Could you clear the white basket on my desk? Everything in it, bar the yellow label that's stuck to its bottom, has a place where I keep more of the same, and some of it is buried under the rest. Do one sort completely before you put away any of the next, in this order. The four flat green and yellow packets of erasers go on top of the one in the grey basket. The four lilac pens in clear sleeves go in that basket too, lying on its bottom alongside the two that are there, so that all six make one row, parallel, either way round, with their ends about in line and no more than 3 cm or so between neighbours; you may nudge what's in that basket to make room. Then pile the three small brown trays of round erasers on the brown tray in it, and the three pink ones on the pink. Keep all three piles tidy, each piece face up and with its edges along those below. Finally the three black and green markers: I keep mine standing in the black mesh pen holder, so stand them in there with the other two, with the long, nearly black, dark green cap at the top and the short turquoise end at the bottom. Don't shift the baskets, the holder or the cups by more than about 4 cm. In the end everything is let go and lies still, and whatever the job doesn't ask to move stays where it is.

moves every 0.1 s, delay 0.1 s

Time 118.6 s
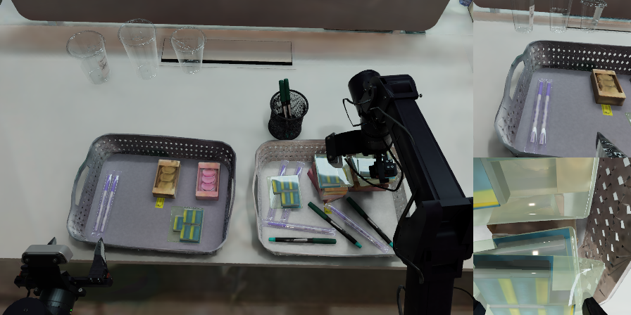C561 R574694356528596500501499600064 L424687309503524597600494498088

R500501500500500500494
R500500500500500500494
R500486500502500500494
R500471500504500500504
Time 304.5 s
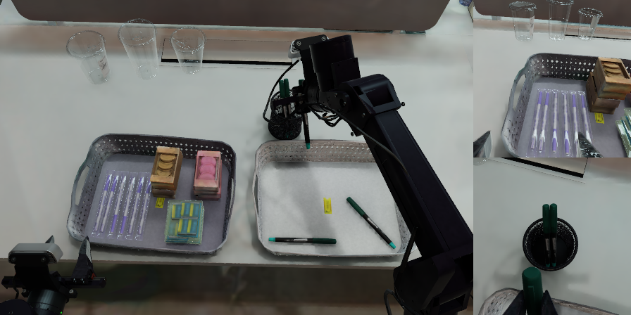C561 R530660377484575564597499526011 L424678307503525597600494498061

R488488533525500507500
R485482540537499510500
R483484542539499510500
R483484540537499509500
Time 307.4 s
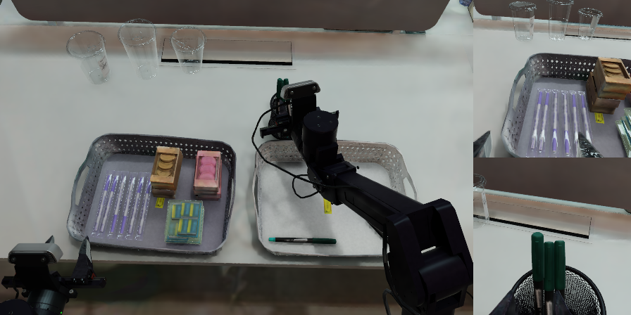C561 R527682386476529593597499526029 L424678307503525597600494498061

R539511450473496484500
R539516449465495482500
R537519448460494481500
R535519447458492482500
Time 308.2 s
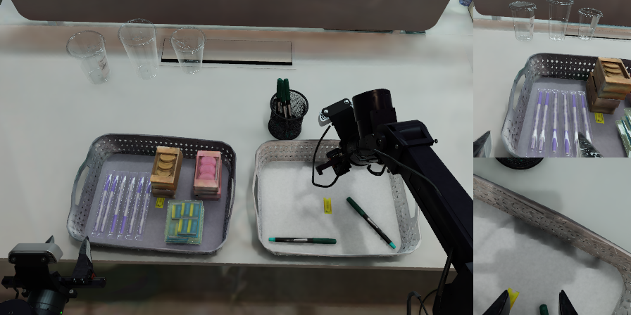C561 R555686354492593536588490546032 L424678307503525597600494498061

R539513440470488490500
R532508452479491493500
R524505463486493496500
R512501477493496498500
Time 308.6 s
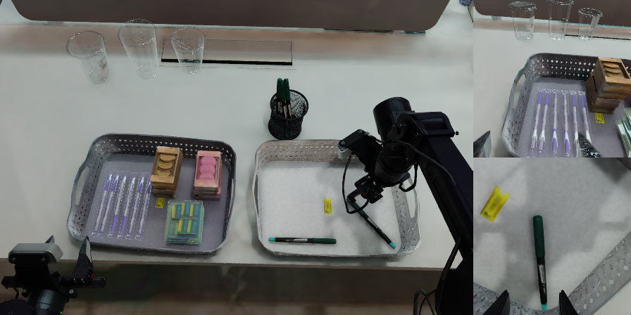C561 R570692336501600502581498559032 L424678307503525597600494498061

R505498488497498499500
R501498493
R501498495
R501498495
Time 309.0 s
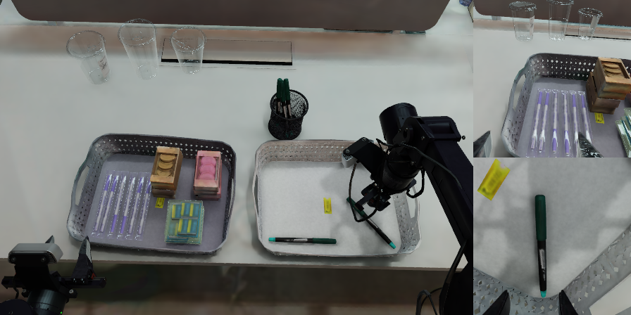C561 R570691334501600501580499560032 L424678307503525597600494498061

R501498495
R501498495
R501499497
hold
hold
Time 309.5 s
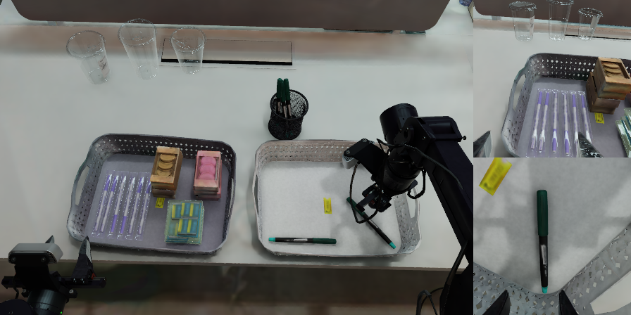C561 R571691333501600500580499560032 L424678307503525597600494498061

hold
R498509503
R496518507
R493533513
R491542516500499500500
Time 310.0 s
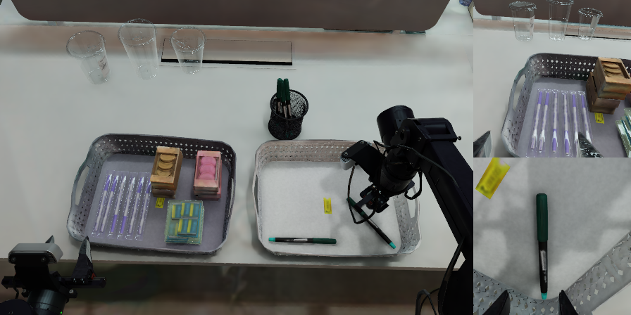C561 R570695334502600499579499561032 L424678307503525597600494498061

R492541514
R495536511
R498526507
R499520504
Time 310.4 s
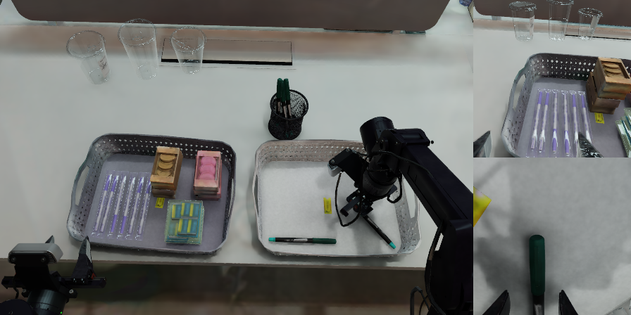C561 R568709338502600498578500562032 L424678307503525597600494498061

R499513502
R499510502
R499506501
R499504501
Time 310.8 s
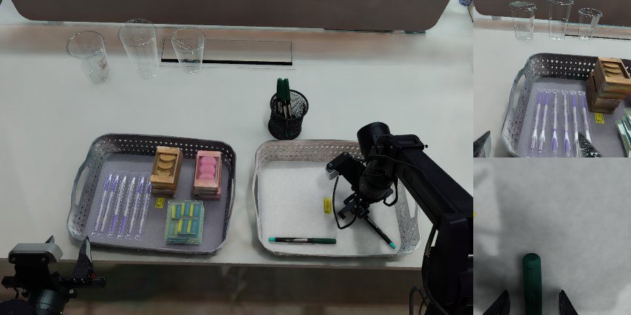C561 R568713338502600499578499562032 L424678307503525597600494498061

R499503500500500500494
R499502501500500500494
R499502501500500500487
R499502501500501500487
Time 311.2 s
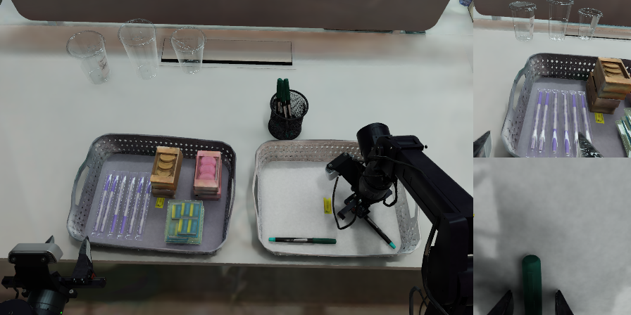C561 R568714338502600499578499562025 L424678307503525597600494498061

R499502501500501500487
R500501501500500500490
R500500500500500500492
R500500500500500500493
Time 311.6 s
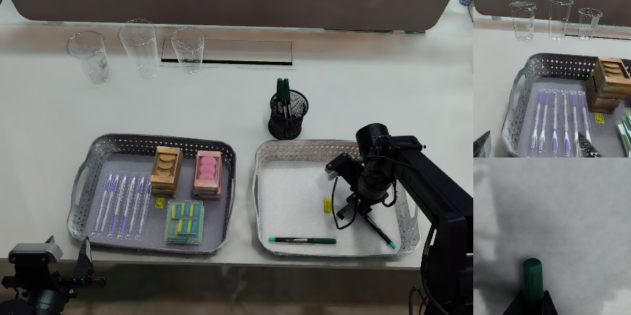C561 R568714338502600499579499562011 L424678307503525597600494498061

R500500500500500500495
R500500500500500500495
R500489500500500500504
R500478500
R499462502
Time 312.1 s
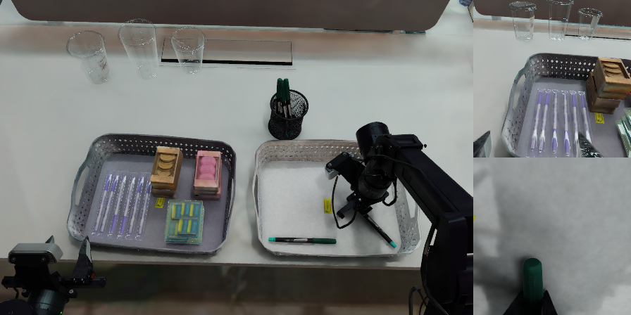C561 R567712338502600499579499562010 L424678307503525597600494498061

R497452504
R496458503
R496469500
R498485498
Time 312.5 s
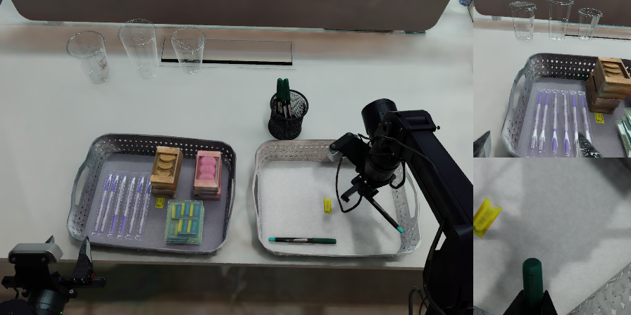C561 R566697341502600501578498562010 L424678307503525597600494498061

R500495497
R500501497
hold
hold
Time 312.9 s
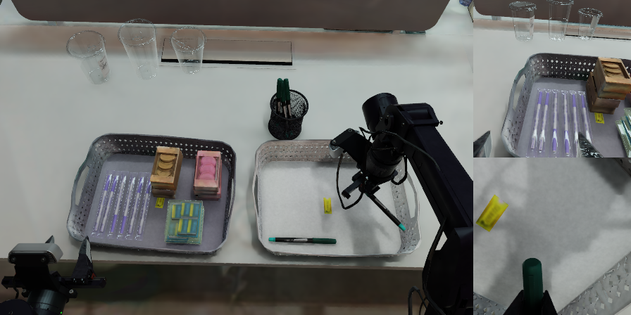C561 R566695341502600500579499562010 L424678307503525597600494498061

hold
hold
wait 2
R495493509503502501500
R490486518505503501500
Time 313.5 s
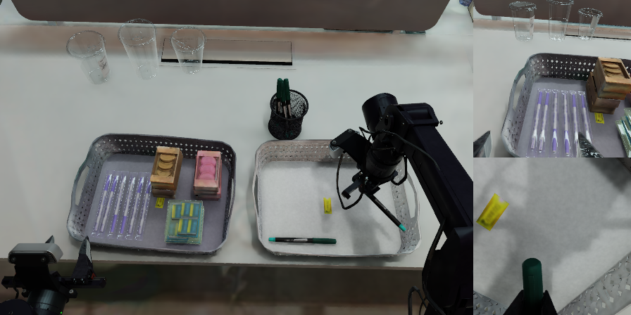C561 R566694342502600500579499561010 L424678307503525597600494498061

R482477531513506504500
R478473538518509507500
R475469545527511511500
R474466547533511513500
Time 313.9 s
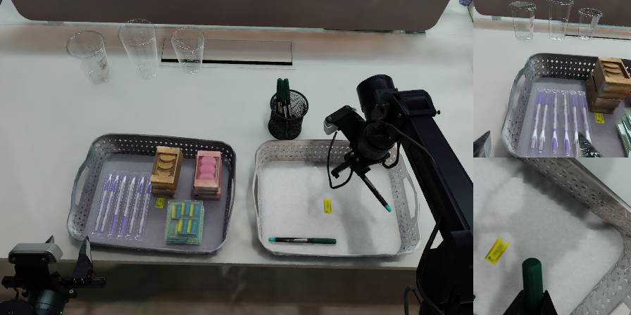C561 R560686353497599517584493554010 L424678307503525597600494498061

R475465547539510516500
R475464547542509517500
R476462548544507518500
R476459549545506519500
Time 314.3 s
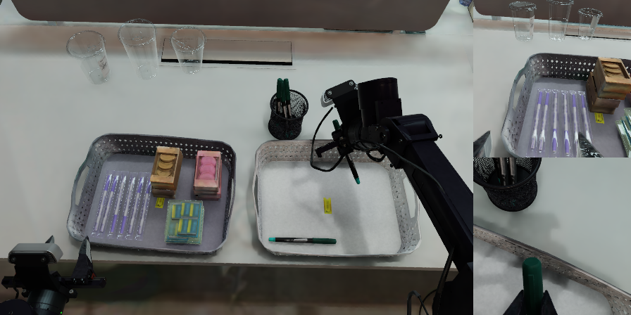C561 R551677366486580558591488539010 L424678307503525597600494498061

R476455550543505519500
R475451550542504519500
R474452549536503518500
R476458547530503516500
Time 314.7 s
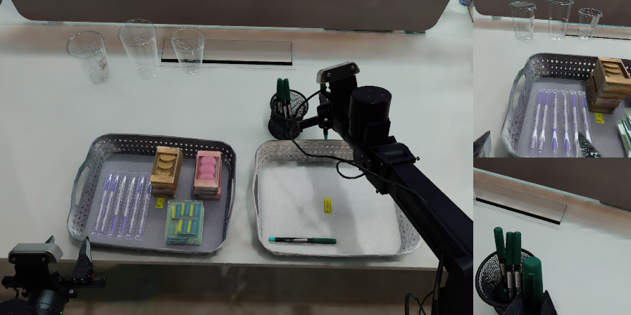C561 R542666383477539589596493528010 L424678307503525597600494498061

R481471538521502512500
R486483529516501509500
R493511516509501505500
R498532506506501502500
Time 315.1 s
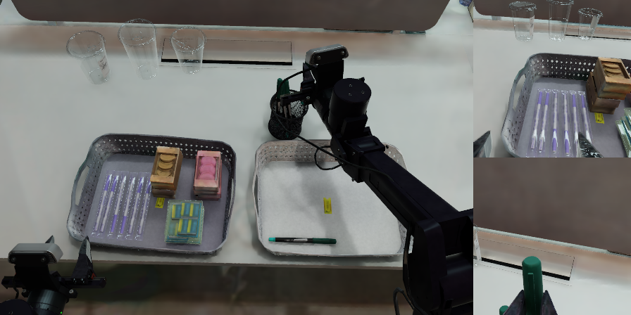C561 R534663397475516595597500526010 L424678307503525597600494498061

R500543501504501501500
R501544501504501501500
R501529501505500501500
R501516501505500501500
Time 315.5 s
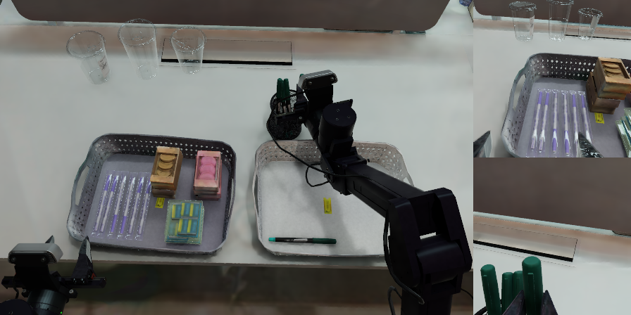C561 R534682397475516596597500525011 L424678307503525597600494498061

R501503501505500501500
R501500501505500501500
R501497500504500501500
R501495500503500501500
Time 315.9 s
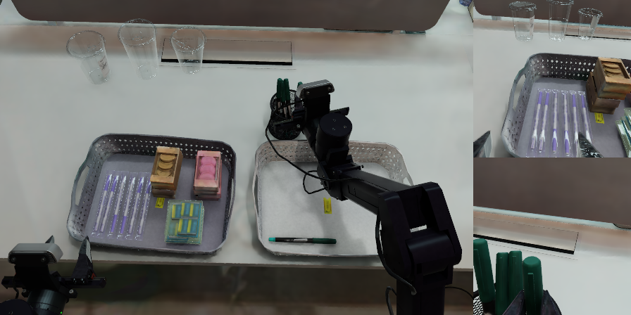C561 R534687397475514596597500525011 L424678307503525597600494498061

R501494500503500501514
R501494500503500501510
R501494500503500501506
R501494500
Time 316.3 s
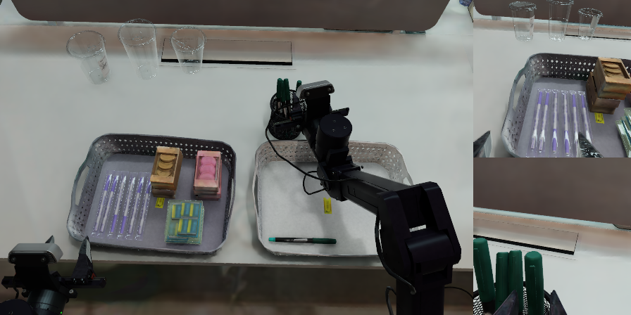C561 R534687397475513596597500525021 L424678307503525597600494498061

R501496500
R501497500
hold
hold
